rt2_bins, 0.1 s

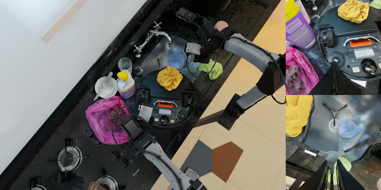R 339 -327 277, 20 7 -98, 46 -89 3, 19. L 377 82 283, 30 -63 -72, -91 -42 -1, 0. Camera 297 198 1135, 16 -21 -96, -79 -61 0

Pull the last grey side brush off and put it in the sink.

0 133 123 119 129 130 133 255 132 129 130 124 126 127 255
